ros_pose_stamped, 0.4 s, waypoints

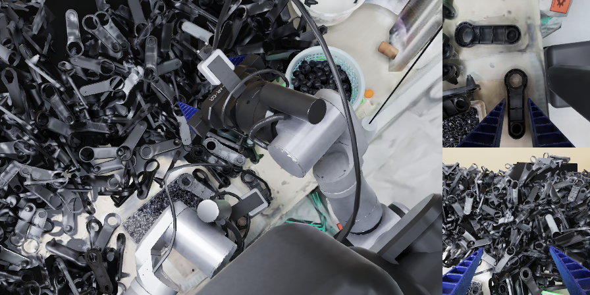R 437 -215 234, 81 13 -57, 16 -99 0, 103. L 221 -101 20, -4 -31 -95, -99 11 0, 35. Camera 136 -3 1121, 20 -17 -96, -65 -76 0
right_pose: {position: {x: 0.4369, y: -0.2152, z: 0.2336}, orientation: {x: -0.884, y: -0.070, z: -0.462, w: 0.036}}
right_gripper: {position: 0.1034}
left_pose: {position: {x: 0.2214, y: -0.1015, z: 0.0200}, orientation: {x: 0.657, y: -0.736, z: 0.107, w: 0.120}}
left_gripper: {position: 0.0349}

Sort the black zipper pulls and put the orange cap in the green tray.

right_gripper: {position: 0.0993}
left_pose: {position: {x: 0.2220, y: -0.1008, z: 0.0197}, orientation: {x: 0.657, y: -0.737, z: 0.107, w: 0.118}}
left_gripper: {position: 0.0303}
